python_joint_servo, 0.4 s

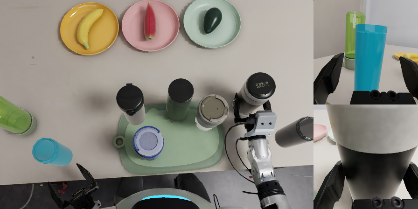R joints 6 -48 17 3 47 -20 -5, 336 -260 93, 100 4 -4, 4 -100 2, 72. L joints 47 6 1 6 4 -74 31, 112 263 106, 78 50 38, 54 -84 0, 82. Camera 76 16 939, 27 0 -96, -1 -100 0
right.servo_j([0.108, -0.831, 0.294, 0.047, 0.828, -0.346, -0.079])
right.gripper.move(0.072)
left.servo_j([0.819, 0.104, 0.021, 0.113, 0.063, -1.290, 0.543])
left.gripper.move(0.082)

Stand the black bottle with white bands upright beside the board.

right.servo_j([0.123, -0.788, 0.302, 0.113, 0.815, -0.423, -0.026])
right.gripper.move(0.032)
